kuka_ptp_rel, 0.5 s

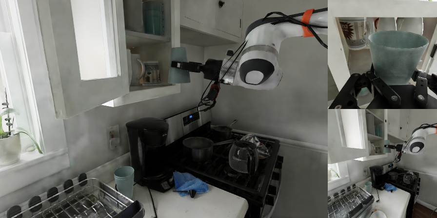R joints -15 -33 19 -128 133 149 -122, 578 122 603, 89 43 17, -44 90 1, 72. Camera 90 624 584, 73 -65 -22, -67 -74 -2

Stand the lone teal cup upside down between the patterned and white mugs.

PTP_REL {A1 0.67, A2 0.22, A3 -0.47, A4 0.12, A5 0.07, A6 0.26, A7 -0.38}
GRIP(32.8)
